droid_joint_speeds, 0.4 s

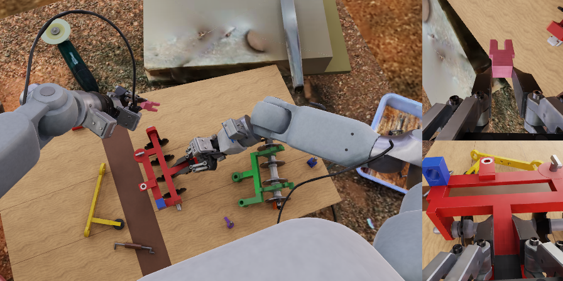R joints -35 49 -34 80 25 7 -46, 373 9 204, 0 87 -50, 100 0 0, 18. L joints -13 -50 74 -83 7 -12 31, 549 29 283, 23 -55 -80, -50 64 -58, 20. Camera 101 9 1213, 30 -11 -95, -35 -94 0

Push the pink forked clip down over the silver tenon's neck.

[0.00, 0.00, 0.00, 0.00, 0.00, 0.00, 0.00, 1.00, -0.24, -0.36, 0.21, -0.27, 0.68, 0.23, 0.70, 1.00]
